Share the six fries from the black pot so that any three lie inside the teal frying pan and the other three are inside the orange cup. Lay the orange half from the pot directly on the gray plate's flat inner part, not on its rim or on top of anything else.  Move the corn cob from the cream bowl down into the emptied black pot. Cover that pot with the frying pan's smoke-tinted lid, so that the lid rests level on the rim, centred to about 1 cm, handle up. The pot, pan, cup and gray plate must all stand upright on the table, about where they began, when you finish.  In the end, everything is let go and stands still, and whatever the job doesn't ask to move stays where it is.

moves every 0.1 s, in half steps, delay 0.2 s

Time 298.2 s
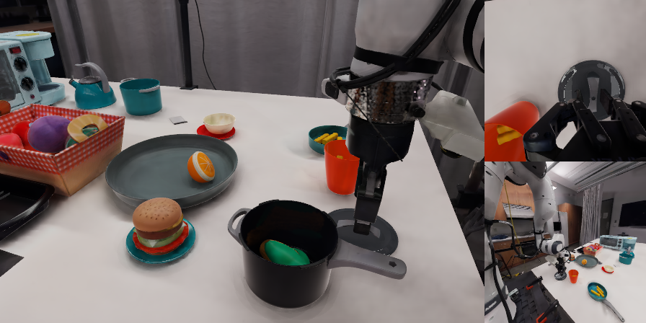C530 R541582340502600500461501408034e589417336

R490506497
R490506497
R493506496501502503466
R496504498499502502466
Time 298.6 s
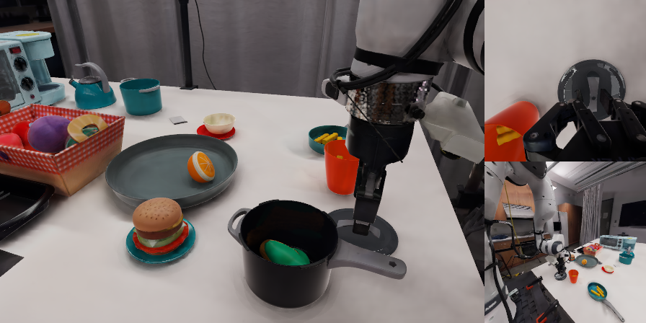C530 R540582340501600500461501408034e589418336

R498502499500500500469
R499502502500500500479
R502502501500500500488
R502502501500500500488
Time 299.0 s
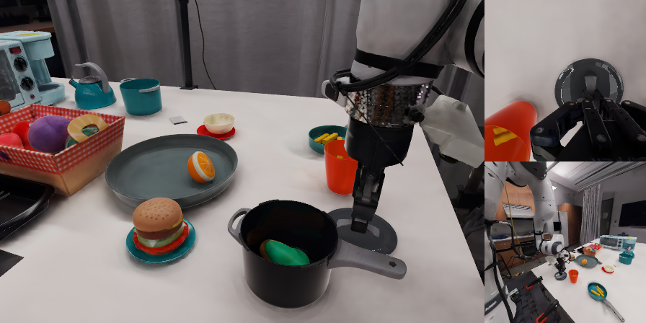C530 R539582340500600500460500408012e589418335

R502502501500500500488
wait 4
R502488501
R504472500
R504438500
R504402500
R507366499
R513342500
R496344482
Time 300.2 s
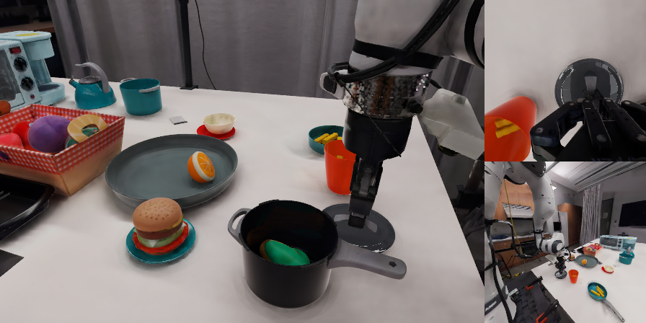C530 R538578339499600500459499409012e592415335

R480358463
R448398434500494496490
R419436415500496496490
R407466409
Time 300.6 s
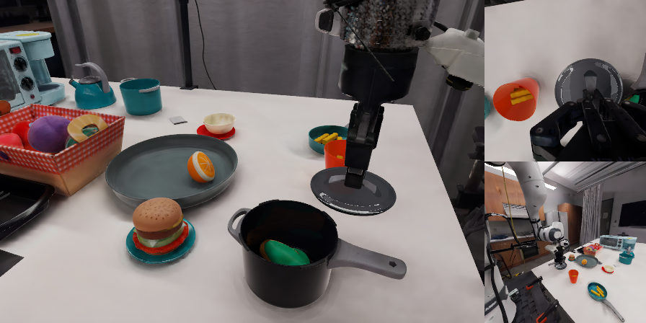C530 R533559337498600501459500409012e606407330

R406486411498500495490
R419506429497500492490
R431520446497500492490
R460526469499500493490
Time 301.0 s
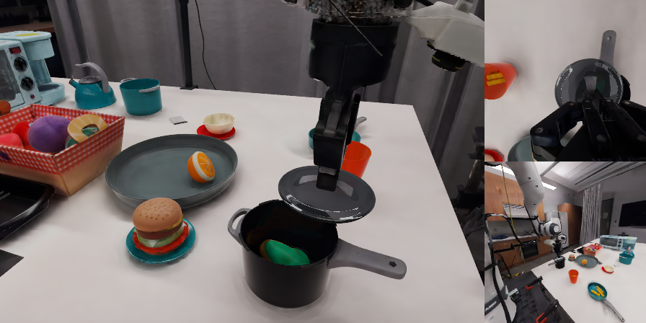C530 R520553324497600501460500408012e605407327

R483528485499500493490
R498516495
hold
R498490499
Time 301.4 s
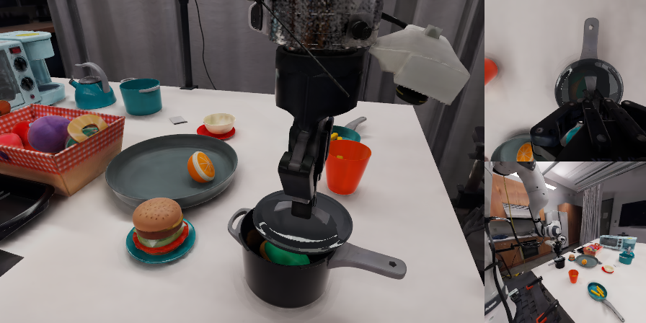C530 R514558319499600499460499408012e597411328

R496486498
R499486497
R504488497
R505490498
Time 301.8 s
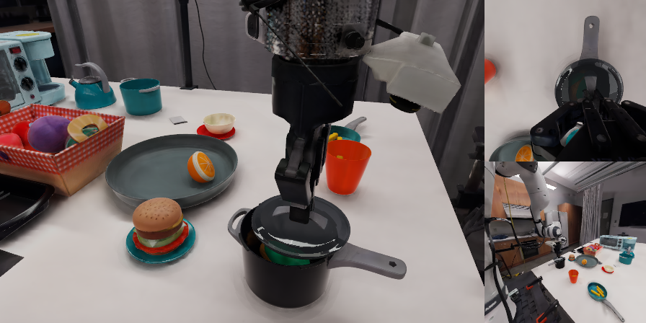C530 R513559319500600499460499408012e595412329

R507492499
R505494498
R505496498
R504498500
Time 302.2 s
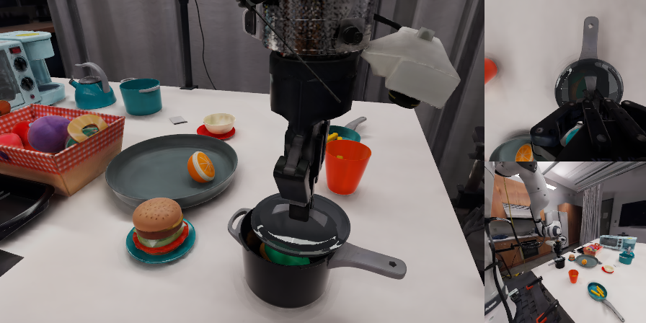C530 R513558319501600500460500408012e596412329

R504500500
R504502502
R504502502
R504502502
R504502502
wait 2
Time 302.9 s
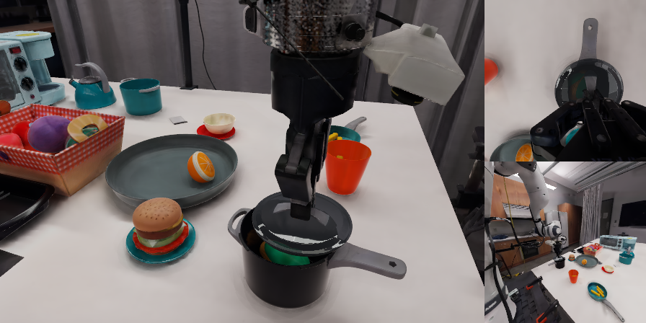C530 R513558319501600500460500408012e596412328

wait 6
R487508500
R472516502
R469522505
R463528506
R468532506
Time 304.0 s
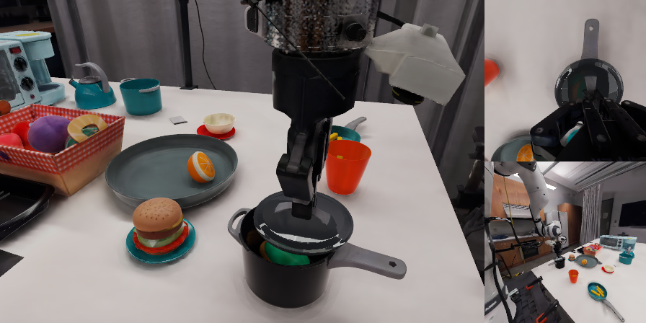C530 R513558319501600500460500408012e596412329

R473534505
R480534504
R485530504
R485524504
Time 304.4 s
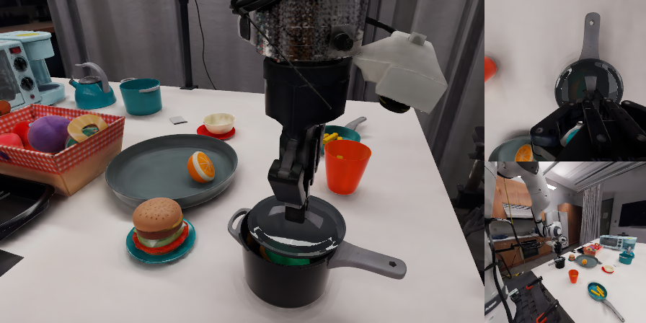C530 R512560320501600500460500408012e594413329

R483520503
R483516503
R483516503
R483514503
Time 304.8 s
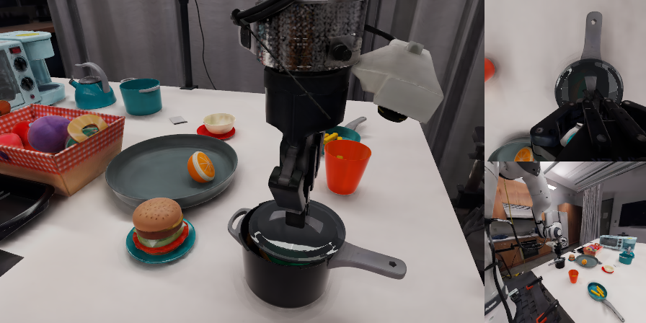C530 R512562320502600500460500408012e593414330

R483514503
R484514501
R487512498
R493510496
R497510496
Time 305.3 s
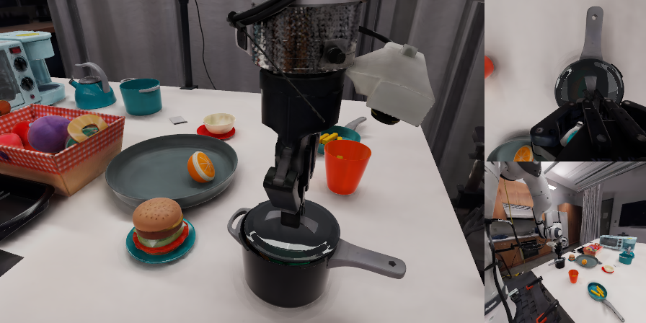C530 R511562321501600500460500408012e592415330

R501504498
R504504497
R505504498
R505504498
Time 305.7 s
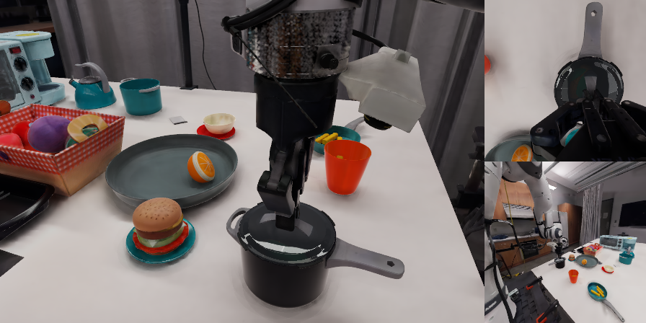C530 R509563321500600500460500408012e591415330

R505504498
R505504498
R505504498
R505504498
R505504498
R505504498
R505502498
R505500498
R505500498
R505500498
R505500498500500500514
R505500498500500500512
R505500498500500500512
R506500501
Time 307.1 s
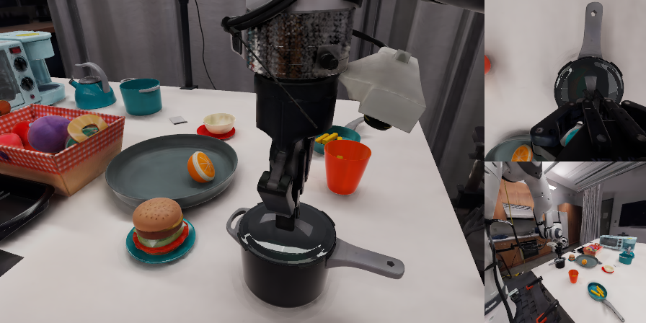C530 R509563320500600500460500408016e591415330

R504498504
R504498504
R504498504
R504498504
R504498504
R504498504
R504498504
R504482504
R504464504
R512426499
R514390494
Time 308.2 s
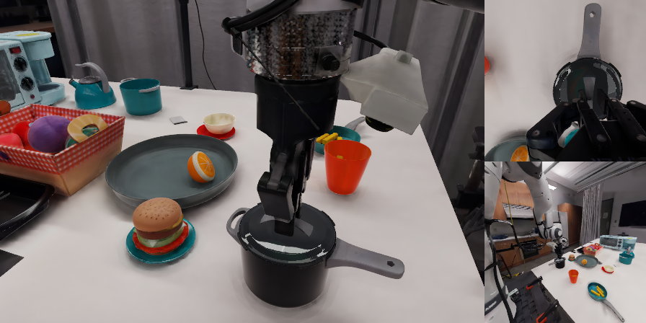C530 R510563320500600500460500408024e591415330

R521366484
R530356479
R532378480
R530404484500494500500
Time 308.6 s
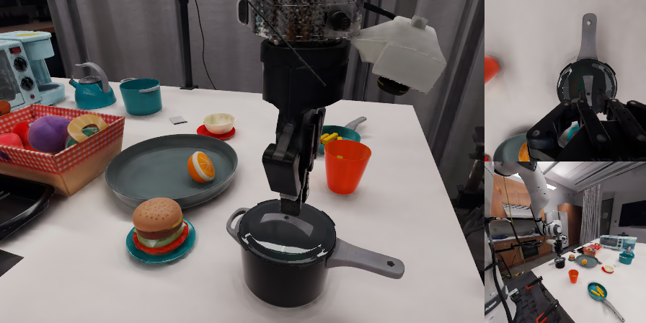C530 R511554320501600500458500409024e598411328

R522434491500494500500
R513456493498494499500
R505470494498494499500
R502474492496494498500
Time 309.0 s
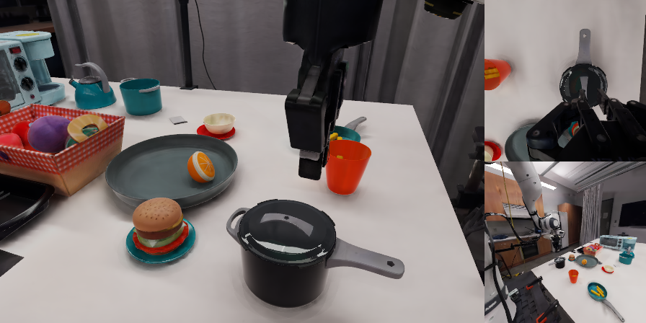C530 R515543319500600501458501409024e608406325

R498474490496494498500
R497472492497494501500
R495474493
R494478495
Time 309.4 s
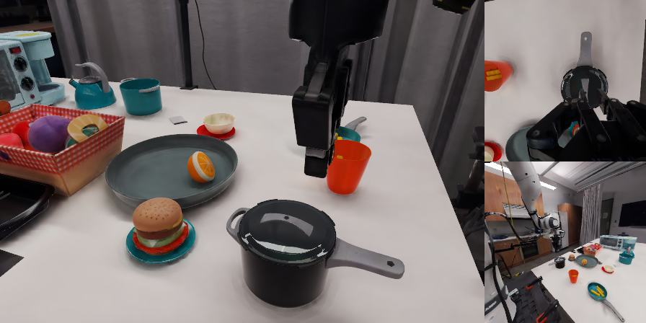C530 R516543319501600501459501409024e609405324

R496488498
R496496498
hold
R497504501
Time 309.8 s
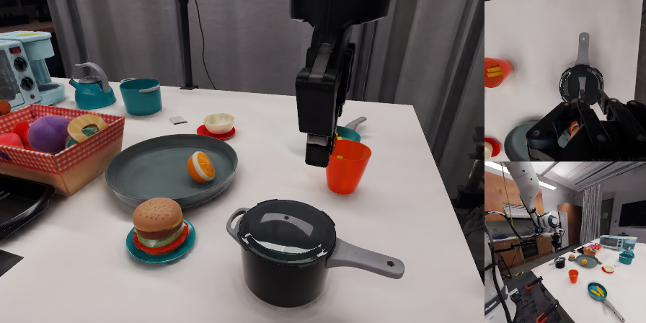C530 R516539318500600500460500408024e612405323

R496504500
R496504498
R496504498
R496504498
R496504498
R498504499
R498504499
hold
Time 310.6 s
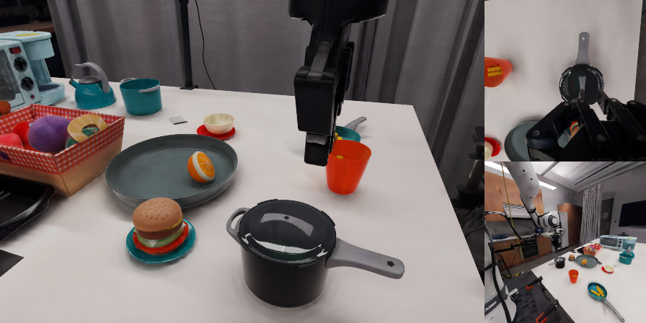C530 R516539318500600500460500408024e612405323

hold
hold
hold
hold
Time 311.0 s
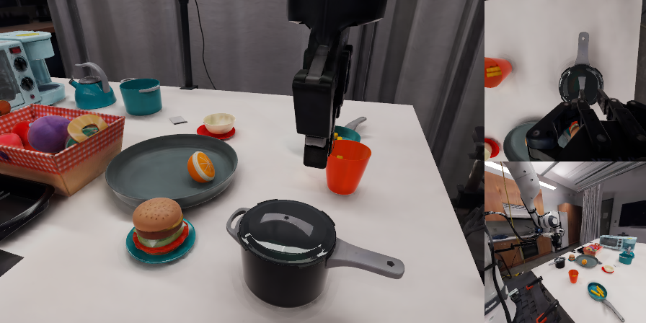C530 R516540318500600500460500408024e611405324

hold
hold
hold
hold
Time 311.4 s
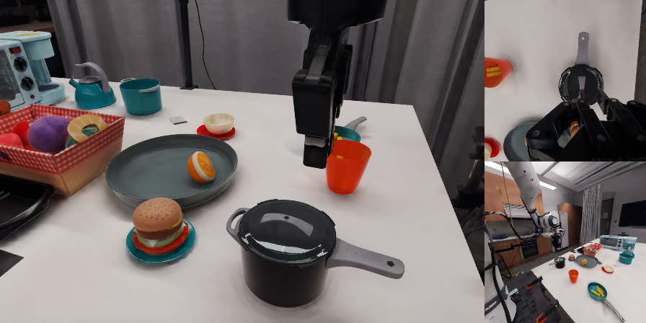C530 R516540318500600500460500408024e611405324

hold
hold
hold
hold
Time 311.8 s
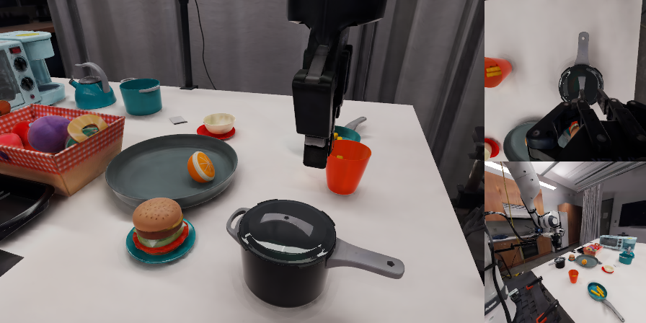C530 R516540318500600500460500408024e611405324

hold
hold
hold
hold
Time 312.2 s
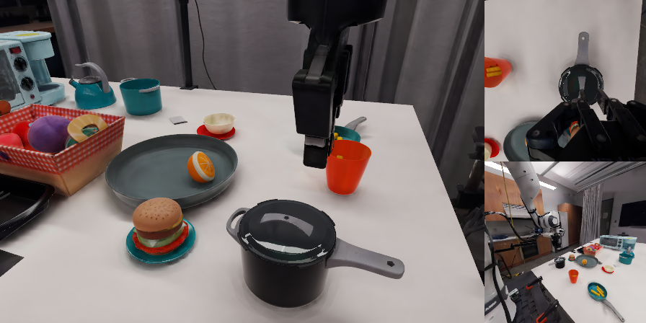C530 R516540318500600500460500408024e611405324

done
